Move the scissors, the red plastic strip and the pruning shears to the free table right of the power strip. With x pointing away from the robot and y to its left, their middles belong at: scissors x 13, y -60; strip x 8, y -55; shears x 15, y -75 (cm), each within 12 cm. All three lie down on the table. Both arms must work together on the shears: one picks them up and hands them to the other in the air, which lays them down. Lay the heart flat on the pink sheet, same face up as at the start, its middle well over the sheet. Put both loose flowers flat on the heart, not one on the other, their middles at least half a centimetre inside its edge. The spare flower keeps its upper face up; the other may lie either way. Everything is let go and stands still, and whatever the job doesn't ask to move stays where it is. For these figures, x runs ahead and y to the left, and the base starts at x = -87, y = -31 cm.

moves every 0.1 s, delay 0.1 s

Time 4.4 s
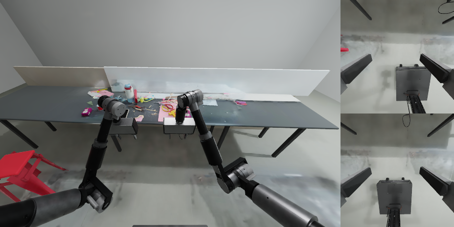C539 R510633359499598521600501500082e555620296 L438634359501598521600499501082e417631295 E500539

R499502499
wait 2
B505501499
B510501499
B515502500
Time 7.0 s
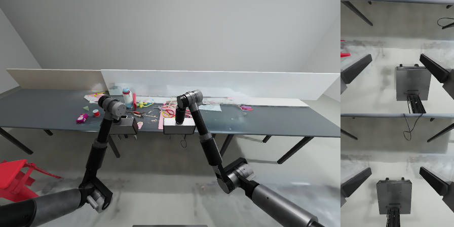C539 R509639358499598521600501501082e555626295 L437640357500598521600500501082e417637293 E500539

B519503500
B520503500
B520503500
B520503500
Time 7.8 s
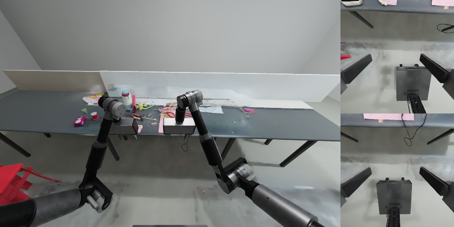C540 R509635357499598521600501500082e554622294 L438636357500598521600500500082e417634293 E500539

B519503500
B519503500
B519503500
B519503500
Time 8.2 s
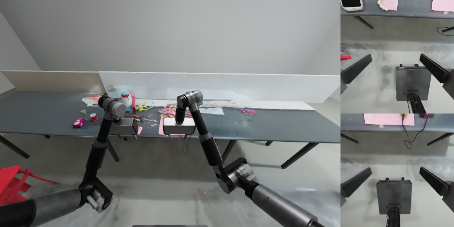C539 R515633360499598521600501501082e560620297 L443634359500598521600500501082e422631295 E500539

B520503500
B520503500
B520503500
B519503500
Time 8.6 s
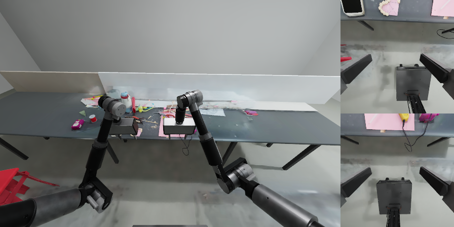C539 R511634358499598521600501500082e556621295 L439635358500598521600500500082e418632295 E500539

B519503500
B519503500
B519503500
B519503500
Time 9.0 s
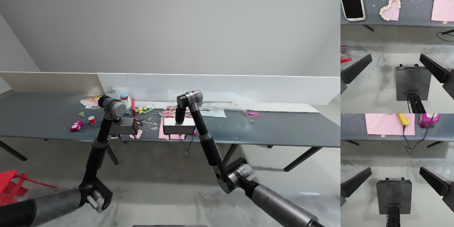C539 R511632359499598521600501500082e556618295 L439632359500598521600500500082e418630296 E500539

B519503500
B519502500
B519502500
B520502500
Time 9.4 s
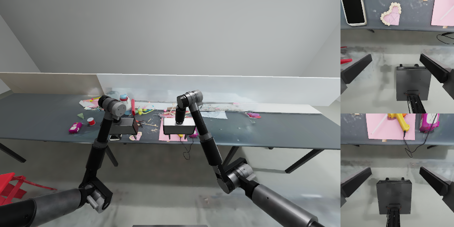C540 R510636358499598521600501500082e554623294 L438637358500598521600500500082e417634294 E500539

B520503500
B520503500
B519503500
B519503500
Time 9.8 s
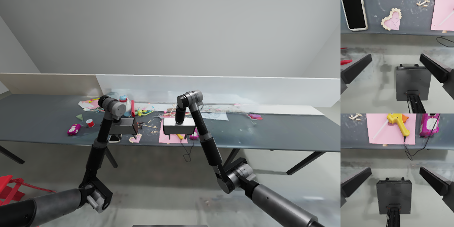C539 R511635360499598521600501499082e555622296 L439636361501598521600500499082e417633298 E500539

B519503500
B519503500
B519503500
B519503500
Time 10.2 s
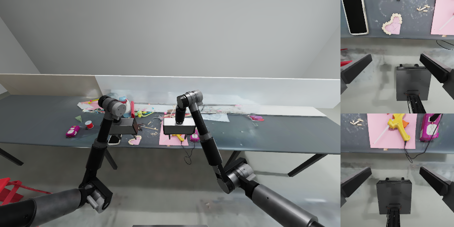C540 R512636358499598521600501500082e556623295 L440637359500598521600500500082e418635295 E500539

B519503500
B519503500
B520503500
B520503500
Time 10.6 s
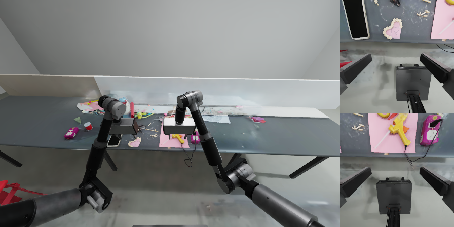C539 R509635361499598521600501501082e554621298 L437636360500598521600500501082e416633296 E500539

B520503500
B519503500
B519502500
B519502500
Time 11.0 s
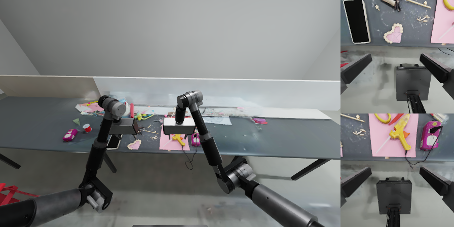C539 R511636358499598521600501501082e556622295 L439636358500598521600500501082e418634294 E500539

B519502500
B519503500
B519503500
B519503500
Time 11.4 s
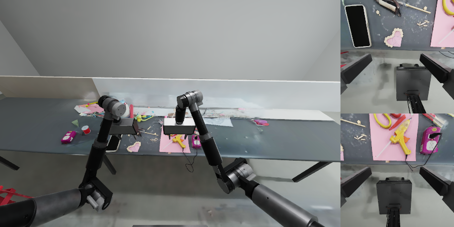C539 R511636360499598521600501501082e556623297 L439637359500598521600500501082e418634296 E500539

B519503500
B520503500
B520503500
B520503500
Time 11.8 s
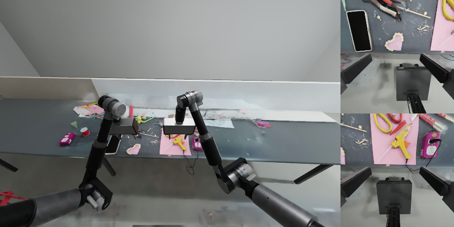C539 R511635360499598521600501501082e556621297 L439635359500598521600500501082e418633295 E500539

B519503500
B519503500
B519503500
B519503500
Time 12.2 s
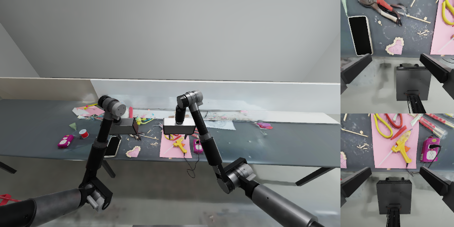C540 R507640360499598521600501501082e552627297 L435641359500598521600500500082e414638296 E500539

B519503500
B519503500
B519503500
B519502500
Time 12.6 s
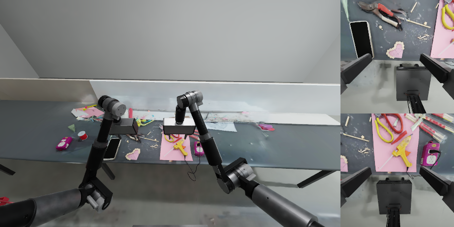C539 R510636358499598521600501500082e554623295 L438637358500598521600500500082e417634295 E500539

B519502500
B520502500
B520503500
B520503500
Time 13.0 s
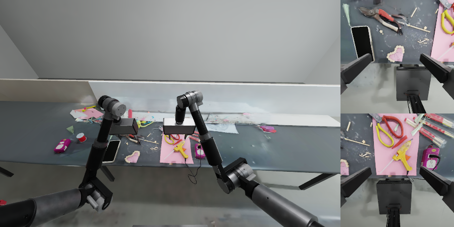C539 R511636360499598521600501501082e557622297 L440636360500598521600500501082e419634296 E500539

B519503500
B519503500
B519503500
B519503500
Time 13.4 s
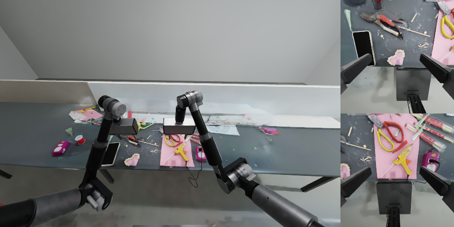C540 R512639356499598521600501500082e557625293 L440639356500598521600500500082e419637292 E500539

B519503500
B519503500
B519503500
B519503500
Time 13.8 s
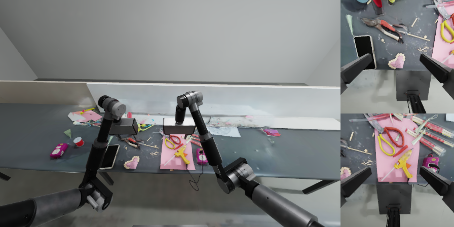C539 R513633357499598521600501499082e557620294 L442634358501598521600500499082e420631295 E500539

B519503500
B520503500
B520503500
B520502500
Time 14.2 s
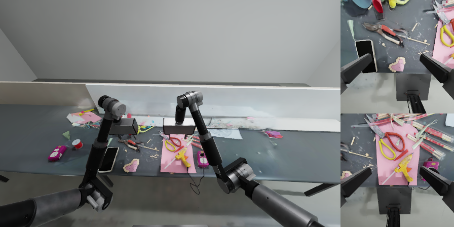C540 R508634360499598521600501499082e553621296 L437635360501598521600500499082e415632297 E500539

B519502500
B519502500
B519503500
B519503500
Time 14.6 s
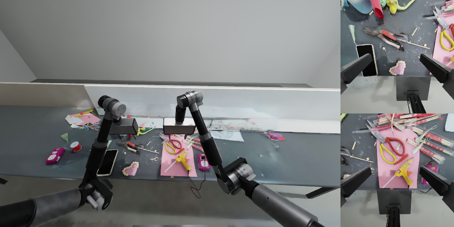C539 R508637358499598521600501500082e553623294 L436637358500598521600500500082e415635294 E500539

B519503500
B519503500
B519503500
B519503500
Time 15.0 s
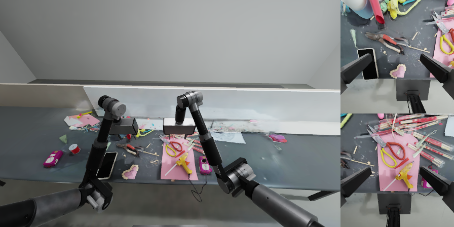C540 R515633359499598521600501500082e559620296 L443634359500598521600500500082e421631296 E500539

B520503500
B520503500
B520503500
B514502500
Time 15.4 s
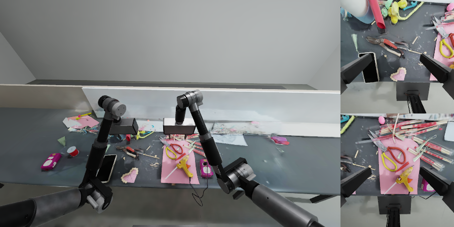C539 R510633359499598521600501501082e555619296 L438634359500598521600500500082e417631295 E500539

B509502500
hold
hold
hold
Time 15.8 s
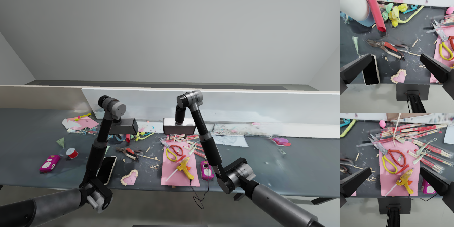C539 R511634357499598521600501500082e556621294 L439635358500598521600500500082e418633294 E500539

hold
R499504501500496500463
R497508501499493500463
R496518503499485500488
R494527505499477500500e525508507
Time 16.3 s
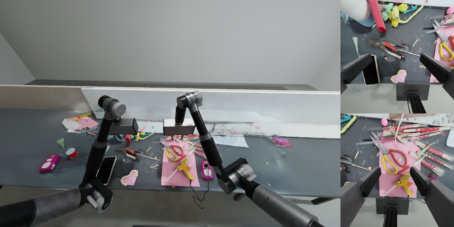C539 R512639359497598520599501510048e560623295 L441636357500598521600500501082e420634294 E500539

R494534506498473499500e529508509
R495538509499470498500
R495537506499471499500
R496536504498472499500
